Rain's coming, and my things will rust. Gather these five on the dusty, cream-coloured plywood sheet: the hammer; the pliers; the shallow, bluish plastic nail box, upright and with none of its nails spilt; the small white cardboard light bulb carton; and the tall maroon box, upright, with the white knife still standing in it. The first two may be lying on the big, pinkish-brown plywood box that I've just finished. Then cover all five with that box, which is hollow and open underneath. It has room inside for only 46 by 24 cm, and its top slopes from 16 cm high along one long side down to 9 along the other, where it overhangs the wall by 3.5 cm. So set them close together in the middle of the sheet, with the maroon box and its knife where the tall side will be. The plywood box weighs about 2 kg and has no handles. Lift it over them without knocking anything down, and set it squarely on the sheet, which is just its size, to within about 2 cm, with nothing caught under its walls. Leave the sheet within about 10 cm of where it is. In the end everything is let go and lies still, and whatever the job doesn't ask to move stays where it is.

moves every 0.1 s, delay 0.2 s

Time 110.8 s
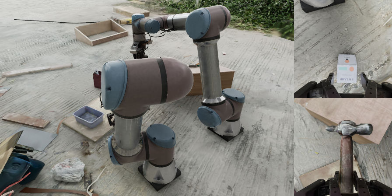C533 R488661586504599489560489420033 L469693477500600500407500464062

R394525457506485503490
R403544460506485503490
R411559464506486503490
R431574472505489502490
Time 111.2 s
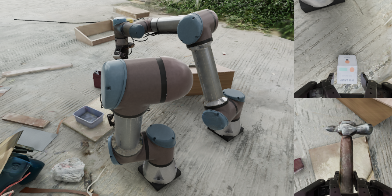C533 R462665576502600494569494428033 L469694477500600500407500464062

R448583479504492502490
R467578486503495501490
R481570492502497501490
R492555495
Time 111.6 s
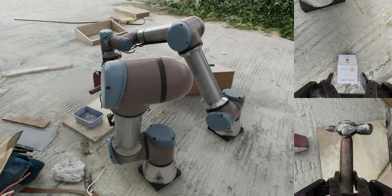C533 R443680568501600499576499435033 L469694477500600500407500464062

R497542497
R499527499
R500517499
R501510500
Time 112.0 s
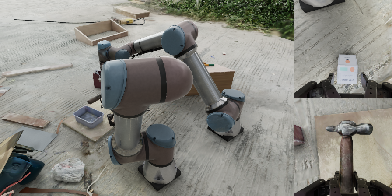C533 R440694567500600500577500437033 L469694477500600500407500464062

R501506500
R501504500
R501503500
hold
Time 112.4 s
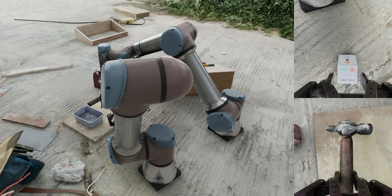C533 R440697567500600500578500437033 L469694477500600500407500464062

hold
hold
hold
hold
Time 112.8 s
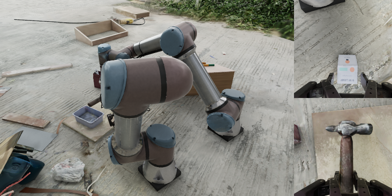C533 R440698567500600500578500437033 L469694477500600500407500464062

R500502501 L500500500500500500518
R500506501 L500500500500500500518
R500509501 L500503499500500500517
R500512501 L500506498500500500518
R500513501 L500510498500501500506
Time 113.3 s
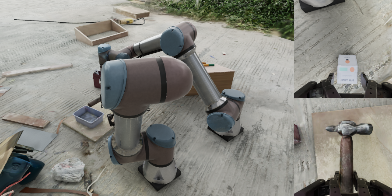C533 R440698567500600500578500437033 L469694477500600500407500464068

R500514501 L500513497
R500513501 L500514497
R500513501 L500515498
R500511501 L500515498
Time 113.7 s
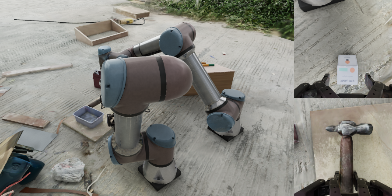C533 R440701567500600500578500437033 L469696477500600500406500465079

R500510500 L500515498
R500507500 L500515498
R500505500 L500515498
R500503500 L500515499
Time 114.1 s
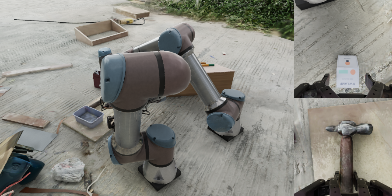C533 R440704567500600500578500437033 L469699477500600500406500465080

L500514499
L500512499
L500511498
L500508498
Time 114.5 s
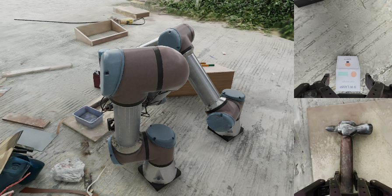C533 R440705567500600500578500437033 L469702477500600500406500465080

L500506498
L500504498
L500502499
hold
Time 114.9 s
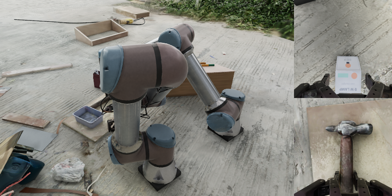C533 R440705567500600500578500437033 L469704476500600500406500465080

hold
hold
R500499500500500500531 L500501499500500500460
R500499500500500500531 L500500499500500500460
R499499500500500500531 L500500499500500500460
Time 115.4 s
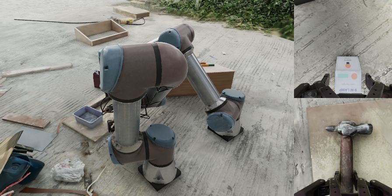C533 R440705567500600500578500437033 L469704476500600500406500465080

R499499500500500500531
R499498500500500500531 L500499500500500500460
R499498500500500500515 L500499500500500500460
R499488500 L500499500500500500460
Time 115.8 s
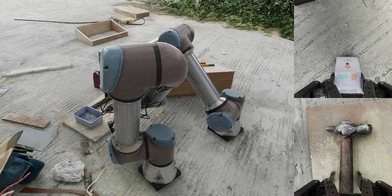C533 R440705567500600500578500437056 L469704476500600500406500465052

R500478500 L500499501500500500460
R504453503 L500490501
R509432505499501500500 L500481502
R528423515498502500500 L492467517500514500490
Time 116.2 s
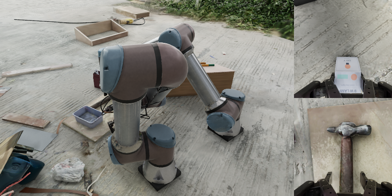C533 R440703567500600500578500437064 L469704476500600500406500465052

R545420524497504499500 L484456531500527500490
R564431534497506499500 L472454551500540500490
R578443541496507499500 L463455567500549500490
R589459545496507498500 L456461579500552500490
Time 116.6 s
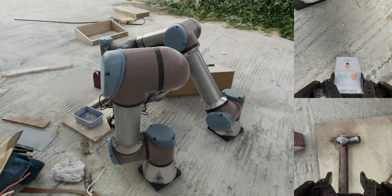C533 R445686570501600499576499436064 L467698479500600500403500474052

R596470548495507498500 L452467586500552500490
R599479549495507498500 L450474590500552500490
R601485550495508498500 L448479593500552500490
R602488551495509498500 L448486594500556500490
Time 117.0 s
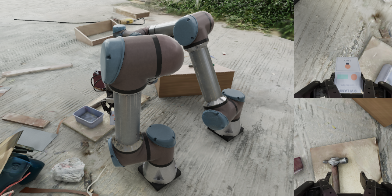C533 R465674581502600496572496431064 L458687497500600500401500516052

R602490551495509498500 L447492594500559500490
R602491551494510498500 L453504584500559500490
R602492551494510498500 L458515574500558500490
R603492551494510498500 L470526553500544500490
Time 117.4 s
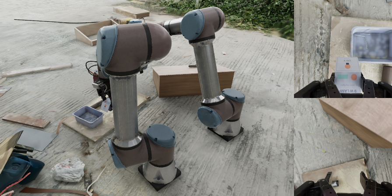C533 R489670594503600491567492427064 L446683519500600500419500558052

R603492551494510498500 L480532536500531500490
R603492551494510498500 L489531521500518500490
R603492551494510498500 L494527511500510500490
R602492551494509498500 L497519506500505500490
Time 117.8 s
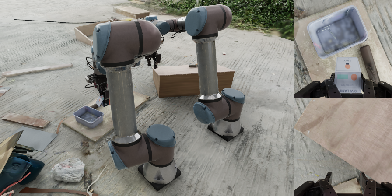C533 R514668607504599486561487422064 L438688533500600500448500585052

R602492552494509499500 L498512503
R602491553495508499500 L499508501
R602493553495507499500 L500505500
R603496552496507499500 L500503500
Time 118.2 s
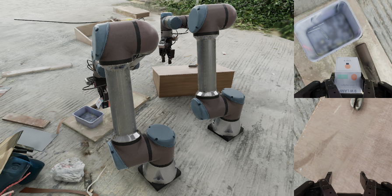C533 R538666620504598481554482418064 L436693536500600500453500588052

R603497552496506499500
R601502549496506499500
R598507546496506498500
R580517534496506499500
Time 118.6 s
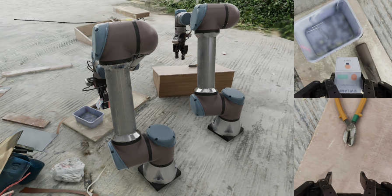C533 R563664633503597477549479415064 L436694536500600500454500589052

R562526522497505499500
R540527511498503499500
R524526504
R513520500
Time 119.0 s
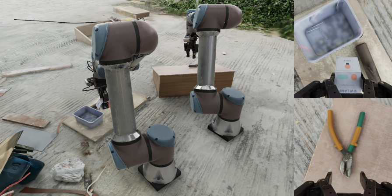C533 R583667642503597474545476414064 L436694536500600500453500588052

R506515499
R503510499
R502506499
R501505499
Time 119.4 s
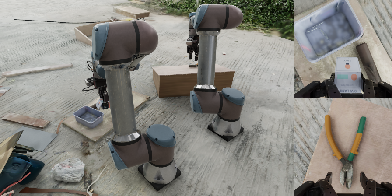C533 R587671642503597474544475413064 L436694535500600500453500588052

R501504499
R501503499
R500502499
hold
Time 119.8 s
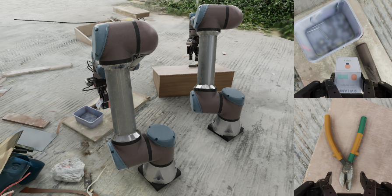C533 R587672642503596474544475414064 L436694535500600500453500588052

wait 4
R500502498 L499504500
R499505496500499501500 L498507499
R499508494500498501500 L498511499
R499510494500497501500 L498514498
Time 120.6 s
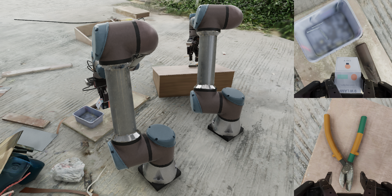C533 R587673642503596473544475414064 L436693536500600500453500588052

R499510494500497501500 L499516498
R500511495 L499517498
R500511495 L500516498
R500512496 L500515498
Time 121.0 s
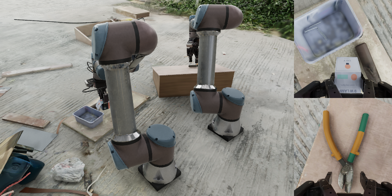C533 R587676640503596473545475415064 L436696536500600500453500589052

R500511496 L500513498
R500510497 L500512498
R501509497 L500509498
R501509498 L500507498
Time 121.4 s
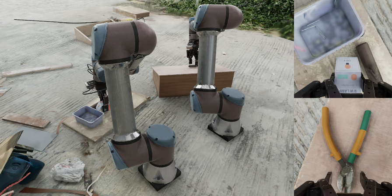C533 R587679639503596473546475415064 L436699536500600500453500589052

R501506498 L500505498
R501504499 L500504498
R500503499 L500503498
L500501498
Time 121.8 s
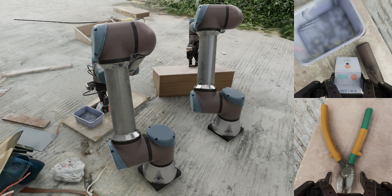C533 R587681639503596473546475415064 L436701536500600500453500589052

hold
hold
hold
hold
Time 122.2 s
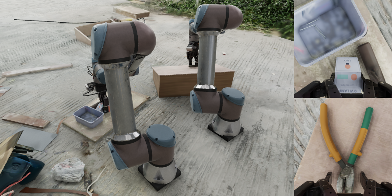C533 R587681639503596473546475415064 L436701535500600500453500588052

hold
R500499501500500500460 L500499501500500500515
R500499501500500500460 L500499501500500500515
R500499501500500500460 L500499501501500500515
L500499501501500500515
R500498501500500500460 L500488501501500500515
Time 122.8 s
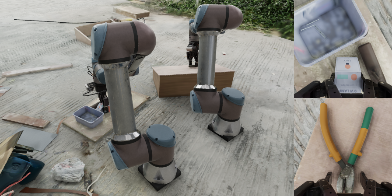C533 R587682639503596473546475415059 L436701535500600499453501588052

R500499501500500500460 L500479501
R500499500500500500463 L499457493500495500500
R500499500500500500464 L498438487500490500500
R499489502500500500464 L495426470500483500500
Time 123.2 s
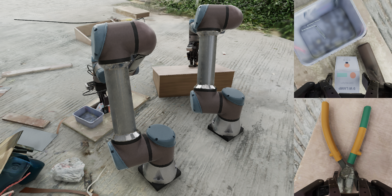C533 R587681639503596473546475415036 L436699535500600500453500588067

R498480504 L493419455500478500500
R481468492501497500490 L491419441500474500500
R464458479502495501490 L490420432500473500500
R444458461503493501490 L489422425499473500500
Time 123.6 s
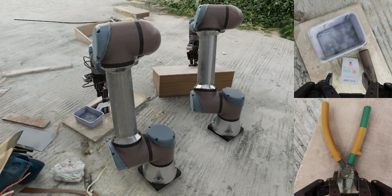C533 R587679639503596473546474415036 L435682530500600500443500582067

R431462447503492502490 L489425421499474500500
R422471435503492502490 L489427418499475500500
R418477429503492502490 L488428417500475500500
R415482425503491502490 L488429416500474500500
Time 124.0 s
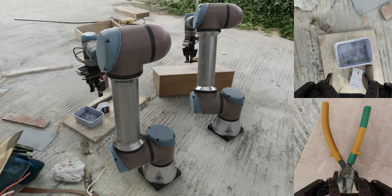C533 R576670632504597475551477417036 L432663512500600500426500567067

R414485423503490502490 L488431415500473500500
R414487422504489502490 L488436415500471500500
R414488422504488502490 L488442416500469500500
R415489422505487502490 L491464431500472500500
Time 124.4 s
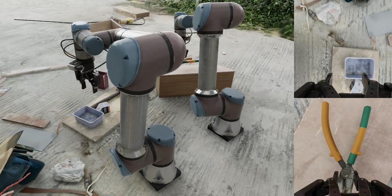C533 R555665615504597478557479421036 L429646492500600500413500550067

R415489421505487502490 L493485445500475500500
R415489421505486502490 L496501465500483500500
R415489421505486503490 L498511479500489499500
R415490421505486503490 L499512489499494499500
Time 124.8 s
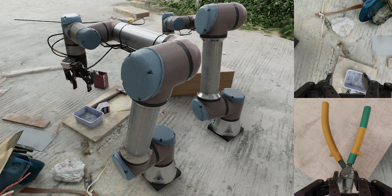C533 R534662596505598482566483426036 L426635475500600500404499528067

R415490421505485503490 L500509495500497499500
R415490421505485503490 L500506497
R414489421505485503490 L500504498
R414488422505486503490 L500503499
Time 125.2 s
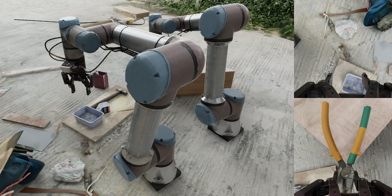C533 R514660578505599486574487434036 L426637471500600500402500522067

R413489422505486503490 L500502499
R414491422504486503490
R413492422504486503490
R414500422505486503490
